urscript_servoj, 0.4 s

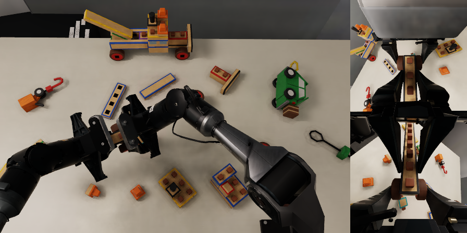R joints 42 121 -95 43 51 -101, 306 123 134, -2 64 -77, 87 39 31, 75. L joints -4 70 -41 -38 36 87, 276 164 163, 48 -44 -76, -86 -39 -32, 31. Camera 9 5 865, 43 -1 -90, 0 -100 1
servoj([0.7278, 2.1033, -1.6577, 0.7508, 0.8937, -1.7646]) # right
rq_move(63) # right
servoj([-0.0663, 1.2235, -0.7142, -0.6672, 0.6363, 1.5135]) # left
rq_move(175) # left

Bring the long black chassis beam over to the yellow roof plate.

servoj([0.7277, 2.1025, -1.6671, 0.7443, 0.9083, -1.7607]) # right
rq_move(93) # right
rq_move(209) # left
